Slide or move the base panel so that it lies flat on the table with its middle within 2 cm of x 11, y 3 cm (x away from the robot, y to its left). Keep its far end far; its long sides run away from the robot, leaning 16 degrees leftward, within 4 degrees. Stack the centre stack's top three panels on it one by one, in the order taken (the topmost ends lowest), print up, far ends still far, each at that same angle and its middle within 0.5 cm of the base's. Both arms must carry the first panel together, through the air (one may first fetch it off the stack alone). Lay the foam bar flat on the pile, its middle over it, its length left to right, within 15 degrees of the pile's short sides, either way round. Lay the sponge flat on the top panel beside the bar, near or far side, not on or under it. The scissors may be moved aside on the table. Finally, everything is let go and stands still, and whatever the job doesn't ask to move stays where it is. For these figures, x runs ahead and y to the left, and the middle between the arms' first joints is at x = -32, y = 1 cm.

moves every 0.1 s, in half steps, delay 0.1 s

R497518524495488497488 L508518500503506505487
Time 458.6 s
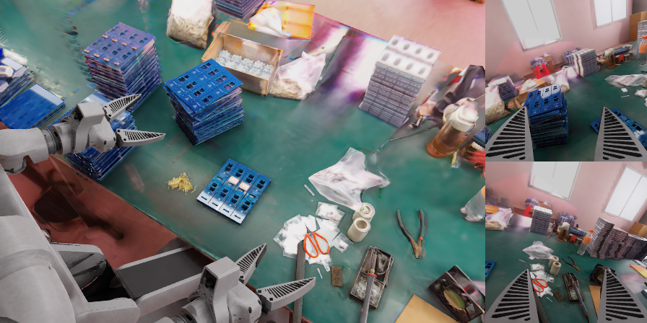C554 R521697326573535558568469433119e380664241 L438695426573535559553527419119e295638379

R494538548491478494488 L518538500506512509487
R495538552491476492494 L520542500508514512494
R497536555491476492488 L522540501508514510488e512524519
R496540558489474492487 L522542501508514512488e514526519
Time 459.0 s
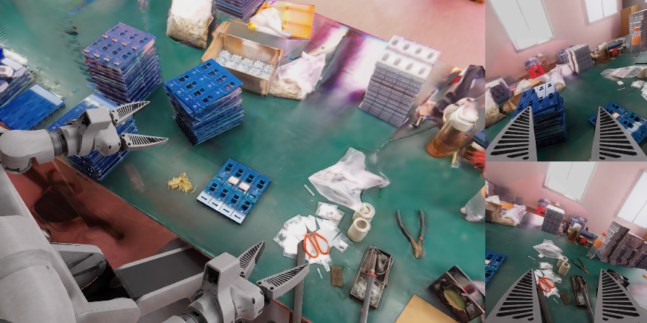C554 R519705335565537567576463447099e387671238 L441703426576537554543533416100e297640384

R497536555489476492494 L520540504506512509493
R497534555490476490488 L522540502508514510488
R496540558490472490488 L524542501508514512488
R495538556491474492495 L522536501508514510494
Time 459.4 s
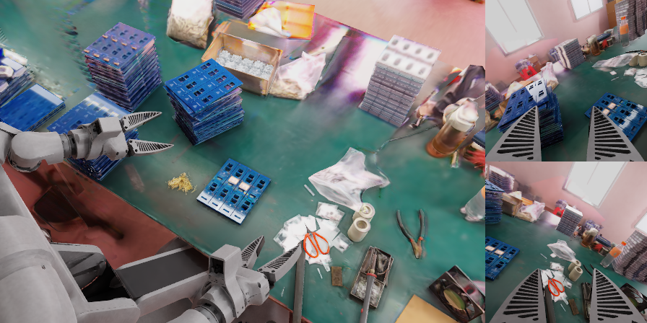C554 R518714346554539575582456464079e398679235 L445712426577541549533540415079e301643389

R497534555489476492488 L522538502508514510487
R494538558490474490488 L522544501508514512487
R497536555491476492494 L522536502508514510494
R497538555489474492488 L522538504508514510488
